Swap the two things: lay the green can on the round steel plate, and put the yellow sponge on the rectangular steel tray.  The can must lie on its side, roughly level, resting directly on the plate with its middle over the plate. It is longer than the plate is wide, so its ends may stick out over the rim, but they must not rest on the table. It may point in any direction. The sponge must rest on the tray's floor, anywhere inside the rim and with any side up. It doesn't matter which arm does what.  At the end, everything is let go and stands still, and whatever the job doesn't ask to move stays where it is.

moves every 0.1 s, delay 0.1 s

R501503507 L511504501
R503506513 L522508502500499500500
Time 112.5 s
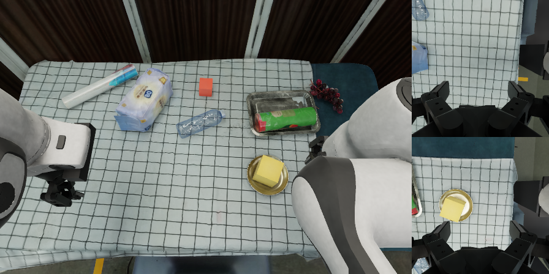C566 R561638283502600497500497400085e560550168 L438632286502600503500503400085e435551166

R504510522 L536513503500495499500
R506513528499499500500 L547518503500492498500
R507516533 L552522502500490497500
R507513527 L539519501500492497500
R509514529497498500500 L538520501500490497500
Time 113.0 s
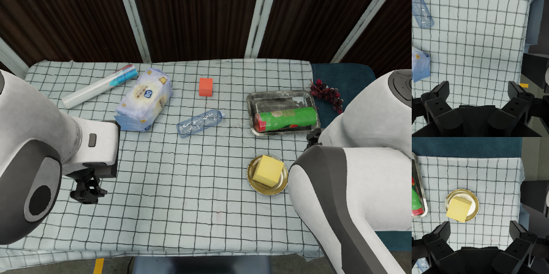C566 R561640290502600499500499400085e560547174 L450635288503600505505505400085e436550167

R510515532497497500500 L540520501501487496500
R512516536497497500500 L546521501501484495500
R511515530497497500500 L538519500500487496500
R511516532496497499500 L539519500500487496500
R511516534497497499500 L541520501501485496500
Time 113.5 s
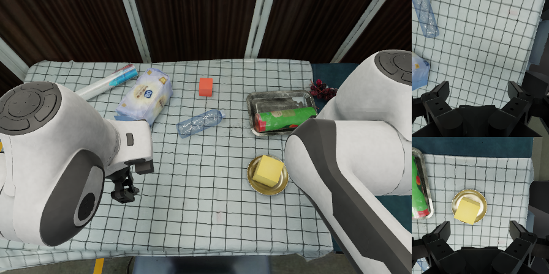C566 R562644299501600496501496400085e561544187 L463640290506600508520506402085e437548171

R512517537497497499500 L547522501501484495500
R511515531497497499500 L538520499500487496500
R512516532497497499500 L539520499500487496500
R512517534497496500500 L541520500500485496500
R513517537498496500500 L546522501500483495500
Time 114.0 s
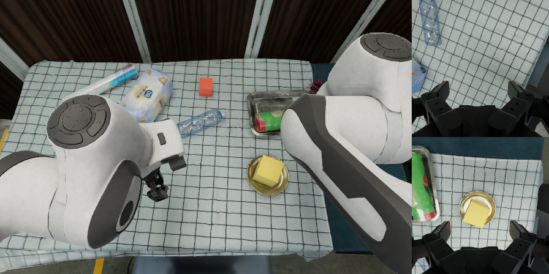C566 R563648308501600494503494400085e561542200 L477644292508599512536508407085e439547175

R512515531498497500500 L539519499500487496500
R511516532498497499500 L540519500500487496500
R511517534498497499500 L543518501500485495500
R511518537498496499500 L549519502500483494500
R511516531498496500500 L541516502499487495500
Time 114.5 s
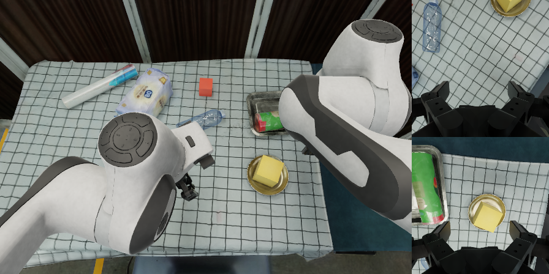C566 R565653318501600492506492400085e561543213 L490650293510598516552509415085e443545181

R511517532497496500500 L542517503499487495500
R512517534497497500500 L543517504499485495500
R512518537497497500500 L548519505500483494500
R510515531498497500500 L539517505499487495500
R510516531497497500500 L539518505499487496500
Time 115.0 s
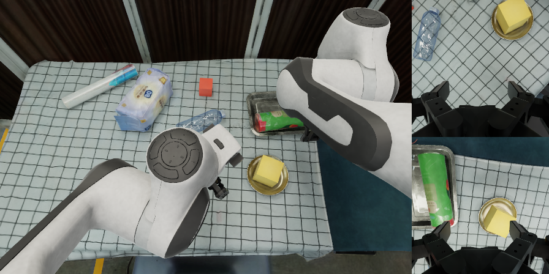C566 R567657329501600490508490401085e562545225 L505655294512597520566507425085e446544188

R510516532497497500500 L540518507500485496500
R510517535497496500500 L545519508500484496500
R509514529497497500500 L538516506499487496500
R509515529496497500500 L540517506499487496500
R510515530496497500500 L542518507500486495500
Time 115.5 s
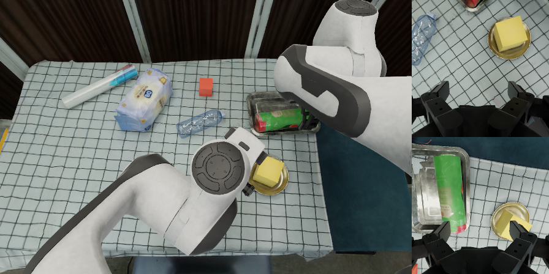C566 R568662339502599490511489401085e562549237 L519660295512596525578506437085e451544199

R510516533495496500500 L548520507500484495500
R509514527496497500500 L541517504498488494500
R510515528496497500500 L544516504497488493500
R509514527496497500500 L543516505497489493500
R509513527496497500500 L543516504497489494500
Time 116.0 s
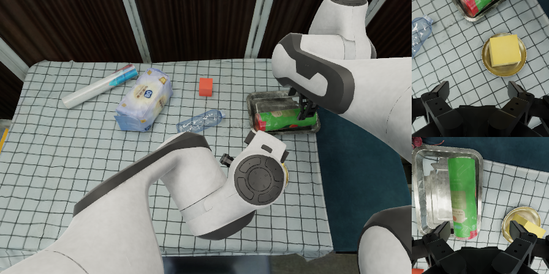C566 R570666349502599488513488402085e562555246 L531664298511595530587506450085e451544215

R509512525497498500500 L540517502496490495500
R508510519497498500500 L530515501496493497500
R507509515497498500500 L524514501497495499500
R506507513497498500500 L520513501498496500500
R506506511497498500500 L518511501499497501500
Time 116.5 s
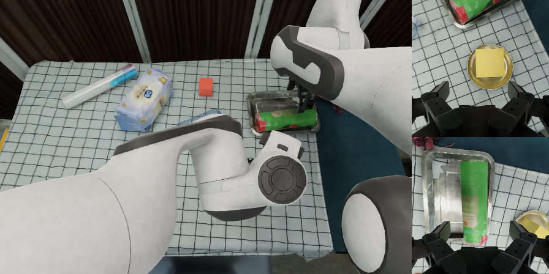C566 R571669356502599487514486402085e563560254 L543668299514594531591500458085e450548230

R505505510498498500500 L516510501
R505505509 L514509501
R505505508 L513509502
R506505507 L512509502499498501500
R506505507497499500500 L512510502
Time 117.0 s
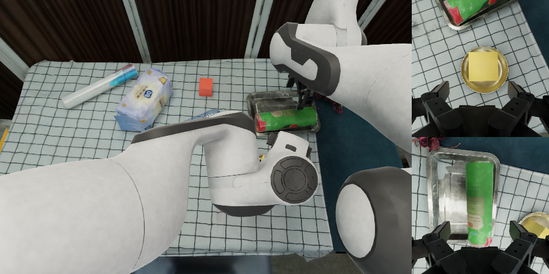C566 R571670359502599487514487402085e563562256 L547669299514594530591500459085e451550235

R505504505497499500500 L510509501
R505503504 L507508501
R504503503 L505507501
R504503502 L503506501
R504502501 L503505501
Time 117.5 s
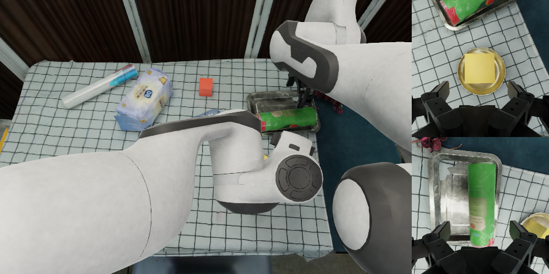C566 R572671360502599486514486402085e563564258 L549670300514594530591499460085e452552238

R504502501 L503505500
R503502501 L503504500
R503502501 L502503500
R502501501 L501502500
hold
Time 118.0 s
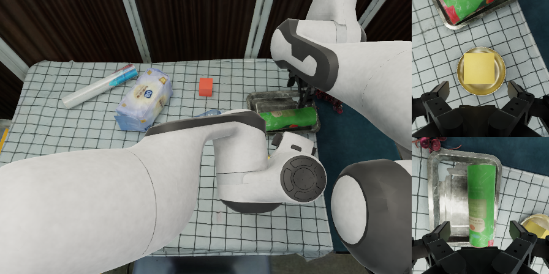C566 R572671361502599484515484402085e563565259 L550672300513595530592500460085e453552239

hold
hold
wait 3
R499506497 L500505501
R499513496 L501511503
R498524493 L503520505501499499500
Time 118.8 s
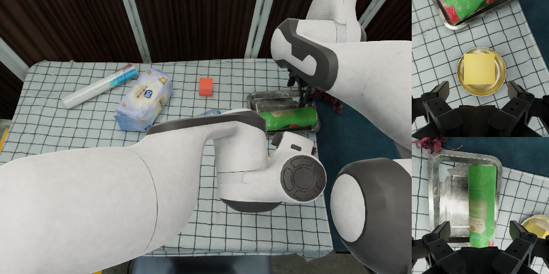C566 R573672361503599484515484403085e563565259 L550672300512595530592501460085e453553240

R498532492 L505527506
R498542492 L508535508
R498547492502501500500 L511539510
R498549492 L512541511499500497500
R499545493503502500500 L513538511498500497500
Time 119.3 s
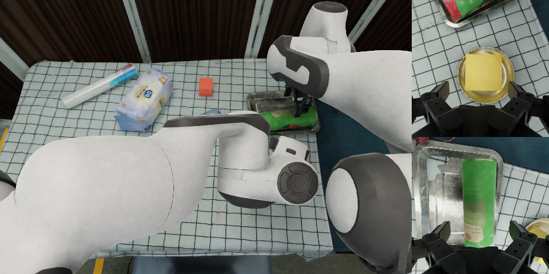C566 R573684358503598482516482403085e563568262 L549682303510594533592503462085e456557246

R499535496503502500500 L513529508498500497500
R499528497503502500500 L513523507498501496500
R500523498503502500500 L512517507499501496500
R500520499503502500500 L510514507500501496500
R500516499503502500500 L509510505499501497500
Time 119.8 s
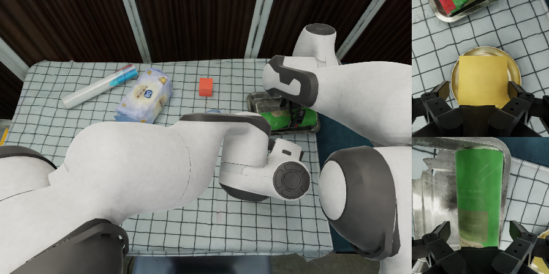C566 R573696355503598481516481403085e564571265 L551693306510594532592503462085e460564253

R500514499503502500500 L509509503499500497500
R499513499503502500500 L509507503499500497500
R499512499503502500500 L508507503499501497500
R499512499503502500500 L508507503499501497500
R500512500504502500500 L507507503499501497500
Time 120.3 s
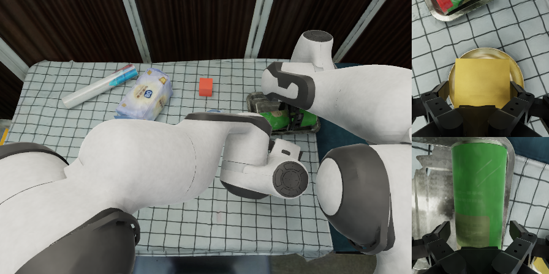C566 R573700355503598481516481403085e564573266 L552697307510594532592503462085e462567256

R500512500504502500500 L507507503499500497500
R500510500503502500500 L507504502499500497500
R499507500503502500500 L507502501499501496500
R499505500503502500500 L507500500500501496500
R499503501503502500500 L506499500500501497500
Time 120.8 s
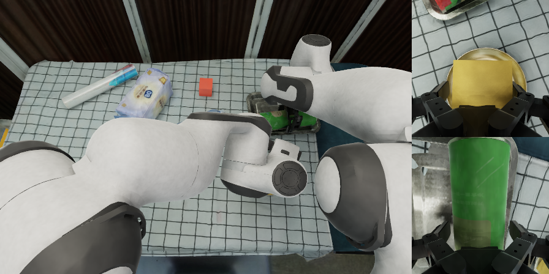C566 R573703354503598482516482403085e564574267 L552699308510594532592503462085e463569257

R499503501503502500500 L506499500499500497500
R499503501503502500500 L506498499499500497500
R499503500502502500500 L505499500
R499501499 L503500500
hold
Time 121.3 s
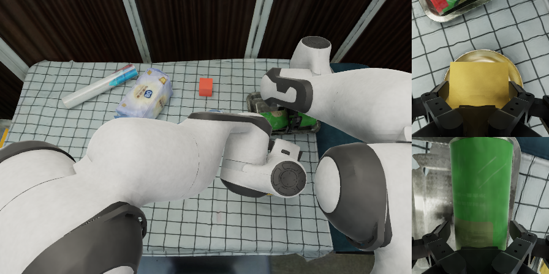C566 R573704355503599484515483403085e564574267 L553699308513594532592501461085e463569257

hold
R499498499
R499498499
R499498499
R499498499
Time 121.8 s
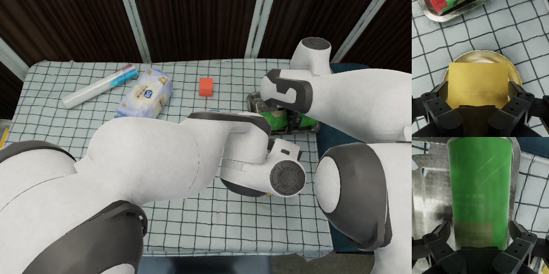C566 R573704355503599484514484402085e564574267 L554699308513594532592500461085e463569257

R499498499
R499498499
R499499499
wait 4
R499500500500500500460 L499499499500500500460
R499500500500500500460 L499499500500500500460
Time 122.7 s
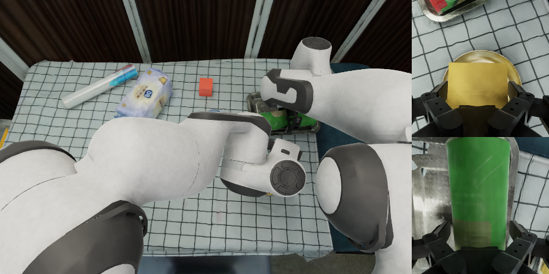C566 R573704354502599484514484402083e564573267 L554699308513594531592500462084e463569257

R499499500500500500460 L499499500500500500460
R499499500500500500460 L499499500500500500460
R499499500500500500460 L499499500500500500460
R500499500500500500460 L499499499500501500460
R500499500500500500460 L499499499500501500460
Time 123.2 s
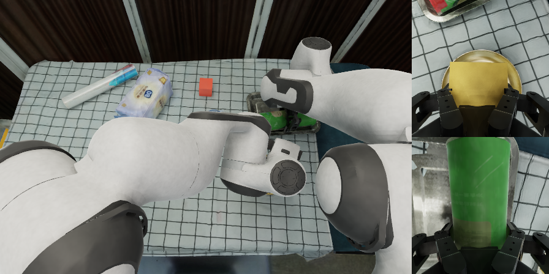C566 R573704354502599484514484402064e564573267 L554699308513594531592500462057e463569257

L499499499500501500460
R500491500 L498488499
R500484500 L498477499
R500470500 L497456499
R500457499 L494438499
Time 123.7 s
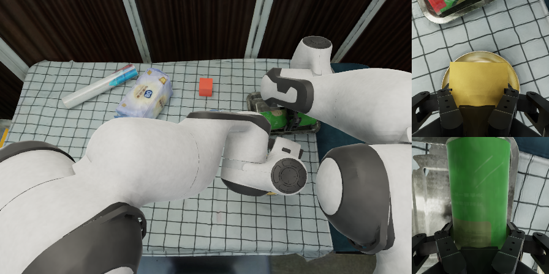C566 R573702355502599485514485402064e564572266 L555696309514594531593498462057e462568256

R500446496 L477430498501503502490
R500440494 L460429497502505504490
R498444489 L446445495502507505490
R496452484 L438462493503508505490
R494460480 L436475490502508505490
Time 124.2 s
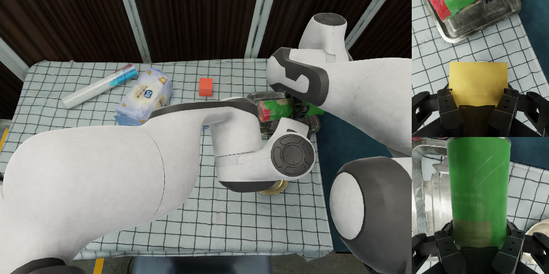C566 R572684355502599486514486402064e564565259 L551673310518594530591496459057e454556244

R496475483 L451487489502507504490
R494480478 L452492489502507503490
R492483473 L451493489502507503490
R489481468 L446493490502508503490
R491484474 L455495493503506503490
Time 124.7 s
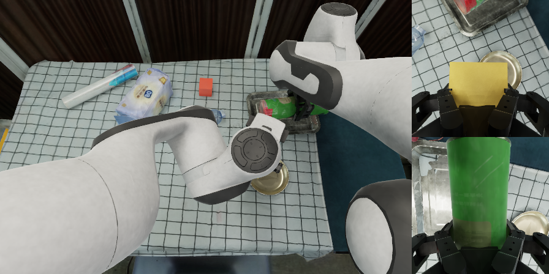C566 R570674349502599486514486402064e563558251 L535667308519594528588496453057e448548230

R490485471 L452497494504507504490
R489487468 L450499492503508504490
R488488464 L445499492503508504490
R491491472 L454500494504507504490
R490492471 L454499494504507504490
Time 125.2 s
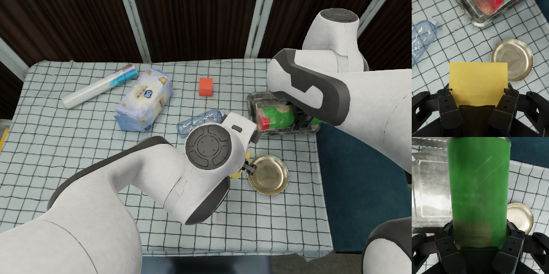C566 R566670339501599484514484402064e562553243 L520665306521594526585496447057e449544215

R490495470 L454499492503508503490
R488496467 L450499491503508503490
R491497475 L460500491502507503490
R490498474 L459500490502507503490
R489500473 L457500489501508503490
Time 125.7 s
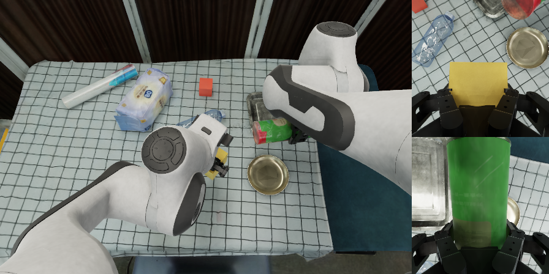C566 R563669328501598483514483403064e561548234 L505665306522594528581498442057e449543205

R487502469 L451500488500508502490
R490501477 L462501488499506502490
R489504474 L464500488499505502490
R488508470 L466500487499505502490
R488509472 L471500487499505502490
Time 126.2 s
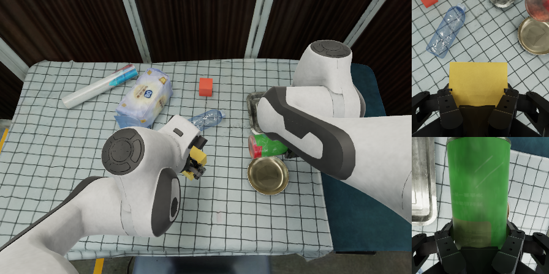C566 R559671318502598483514483403064e560546227 L491664305523593527578499438057e446543200

R488518472 L479501488499504502490
R488525475 L489501488499503502490
R490524481 L495502489499503501490
R492531487 L498503489499503501490
R495535494 L497503490499503501490
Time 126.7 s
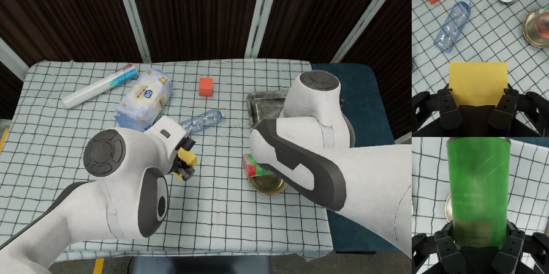C566 R556679307502599483514483402064e560545223 L486663305522594527577500436057e445543196

R496530500 L497503490
R497532504 L497502492
R498531507 L498501495
R498528508 L499500497
R498526508
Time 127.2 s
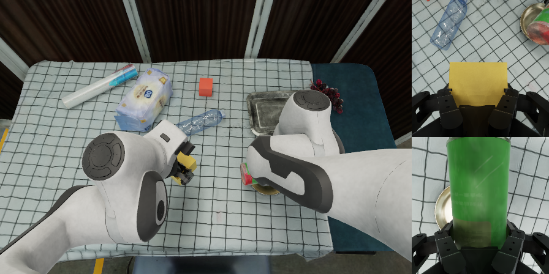C566 R555689304502599484514484402064e559546228 L485664302522594526576500435057e445543195

R498523508
R499520508
R499516508
R499514508
R499514508
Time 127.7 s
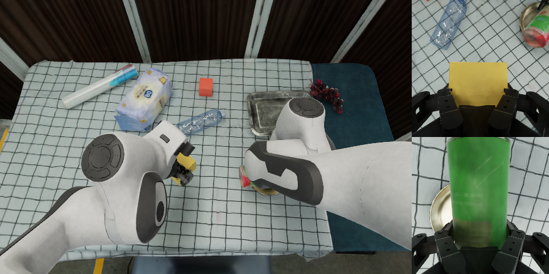C566 R555695303502599484514484402064e559548233 L485664302522594526576500434057e445543194

R499512509
R499513508
R499513508
R499512509
R500510509
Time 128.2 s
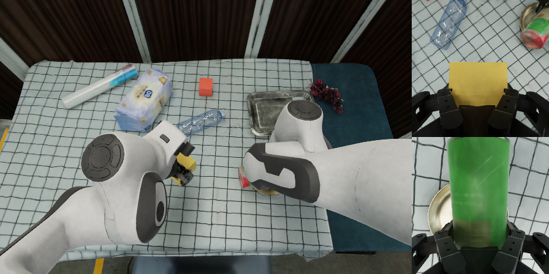C566 R555698303501599484514484402064e559549235 L485664302522594526576500435057e445543194

R500507509
R500506509
R500505509
R500505509
R500505508
R501504507
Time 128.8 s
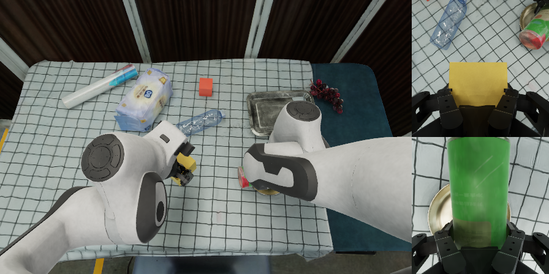C566 R554699304501599484513484402064e559549237 L485664302522594526576500435057e445543194

R502503505
R502501502
R502500500
R502500499
R501500498
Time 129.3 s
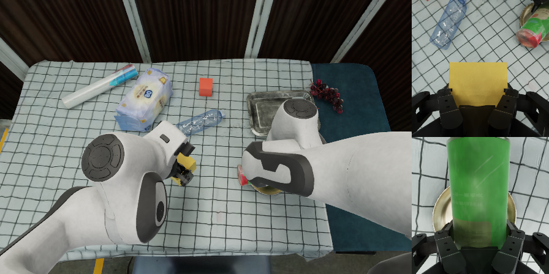C566 R554700306502599484514484402064e559550239 L485664302522594526576500435057e445543194

hold
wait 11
R500500498500500500521
R500500498500500500521
R500500498500500500521
R500499500500500500513
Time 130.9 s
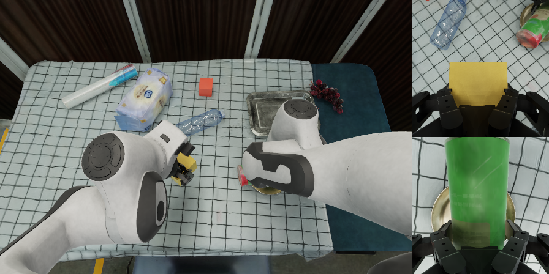C566 R555700305502599484514484402076e559550239 L485664302522594526576500434057e445543195

R500498503
R500497503
R500486505
R500475507
R499461508
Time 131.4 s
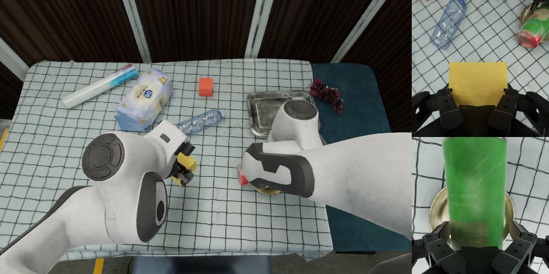C566 R555700305502599484514484402085e559550237 L485664302522594526576500434057e445543195

R499451507
R499446506
R504446503500499501500 L505500505
R509448499501499501500 L511500509
R514450496501499502500 L517501512
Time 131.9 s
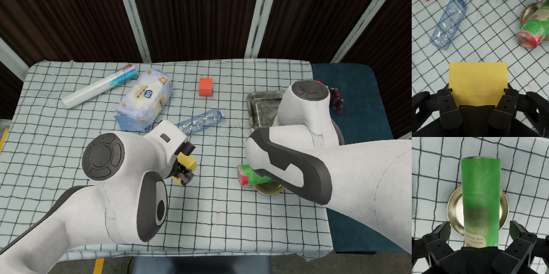C566 R555684309503599486513486402085e559546227 L486664302523594526576500434057e445543195

R513464494 L514502510
R520469490501499502500 L520503514
R527473486502498502500 L526504519
R534473482503498502500 L533503525
R528479482502498502500 L526503521
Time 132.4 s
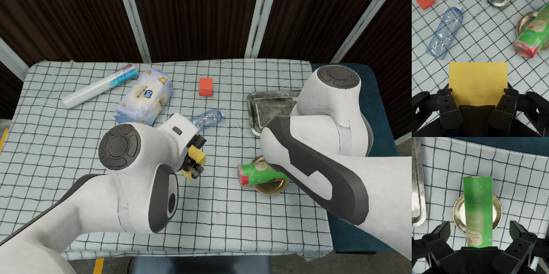C566 R562671309502599490512490401085e561543216 L493664307523594526575500434057e446543201

R530481480502498501500 L529504523
R533483478502497501500 L530505525
R538483476503497501500 L536504528
R530486479502497501500 L529504522
R531487478502497501500 L531504523
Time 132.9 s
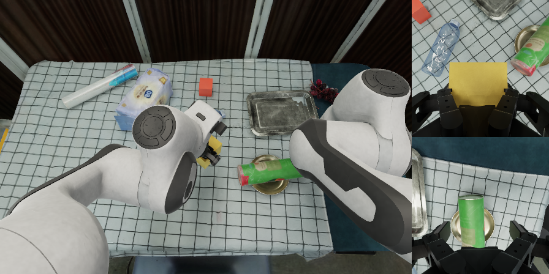C566 R575664305501600494512494401085e563542206 L504664315522594526575501434057e447544214

R533489477503497501500 L533504524
R538489476503497501500 L538503527
R530492480503498501500 L531502522
R527493482502498501500 L533503522
R523494484502497501500 L535504523
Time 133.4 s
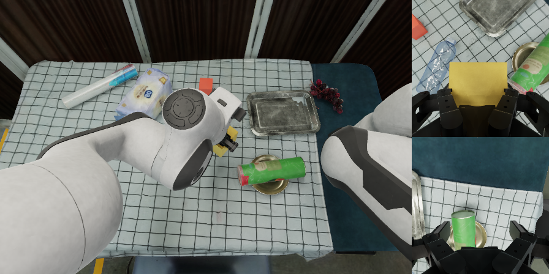C566 R588661299501600498512498401085e564542198 L514665324523594527575500434057e446546227

R525495484502497501500 L540503525
R519496487501497501500 L543503528
R512498491 L544503530
R505499494 L543503531
R501499495 L543503532
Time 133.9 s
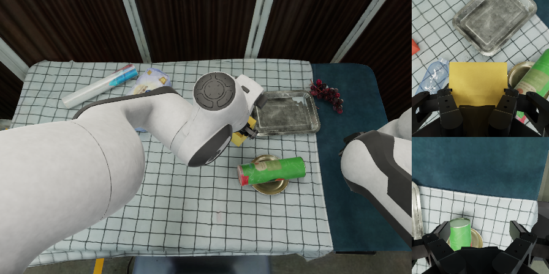C566 R595660296500600500512500401085e564542195 L528665332524593526575499434057e449552239

R501499496 L543503533
R501499496 L543503533
R501499496 L543502534
R501499497 L543502534
R500499498 L543501535
